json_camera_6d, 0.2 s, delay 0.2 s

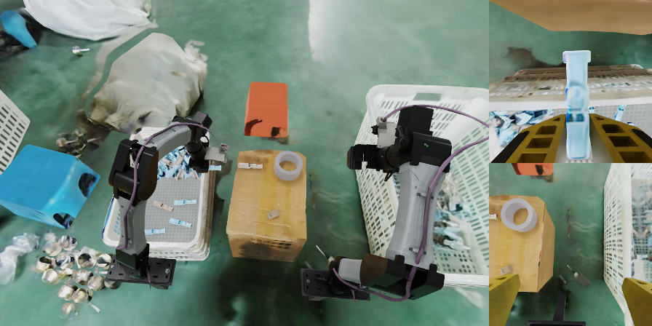R 352 -4 762, 2 8 100, 100 7 -2, 94. L -149 14 1051, 16 52 84, -3 85 -52, 18. Camera 1252, 1 -53 -85
{"right": {"position": [0.352, -0.004, 0.762], "rotation": [0.072, -0.994, 0.078, 0.997, 0.070, -0.022], "gripper": 0.094}, "left": {"position": [-0.149, 0.014, 1.051], "rotation": [0.987, -0.062, -0.150, -0.025, 0.853, -0.521], "gripper": 0.018}}

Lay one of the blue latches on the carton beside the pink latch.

{"right": {"position": [0.352, -0.004, 0.762], "rotation": [0.072, -0.994, 0.078, 0.997, 0.070, -0.022], "gripper": 0.094}, "left": {"position": [-0.095, 0.007, 1.028], "rotation": [0.987, -0.049, -0.152, -0.039, 0.849, -0.526], "gripper": 0.000}}
